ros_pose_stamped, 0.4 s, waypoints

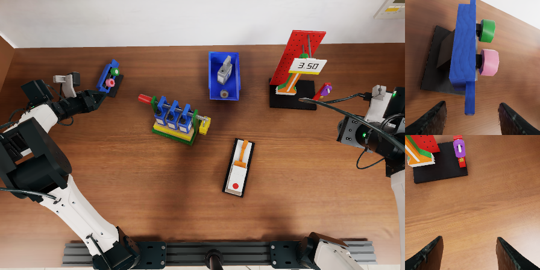R 300 -334 226, 55 -16 -82, -26 -96 1, 49. L 504 402 55, 69 -50 -52, -20 -83 52, 48. Camera 56 36 790, 37 1 -93, -1 -100 -1
right_pose: {position: {x: 0.2997, y: -0.3337, z: 0.2258}, orientation: {x: 0.946, y: -0.127, z: 0.296, w: 0.043}}
right_gripper: {position: 0.0488}
left_pose: {position: {x: 0.5042, y: 0.4020, z: 0.0546}, orientation: {x: 0.873, y: 0.013, z: 0.391, w: 0.291}}
left_gripper: {position: 0.0476}

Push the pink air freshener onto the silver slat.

right_pose: {position: {x: 0.2997, y: -0.3337, z: 0.2258}, orientation: {x: 0.946, y: -0.126, z: 0.297, w: 0.043}}
right_gripper: {position: 0.0489}
left_pose: {position: {x: 0.4632, y: 0.4376, z: 0.1429}, orientation: {x: 0.865, y: -0.003, z: 0.420, w: 0.274}}
left_gripper: {position: 0.0577}
